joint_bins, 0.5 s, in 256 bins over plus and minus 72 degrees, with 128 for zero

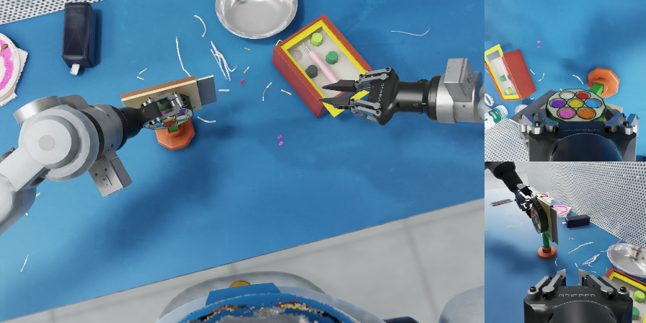R joints -42 10 -24 106 53 2 -37, 412 -189 176, 35 81 -48, 92 -40 0, 21. L joints 40 -34 16 -124 49 -16 60, 430 87 146, 41 -42 -81, -12 85 -51, 90. Camera 80 2 1021, 27 -4 -96, -13 -99 0

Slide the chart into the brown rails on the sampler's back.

128 128 128 128 128 128 128 54 127 127 128 128 127 128 129 137
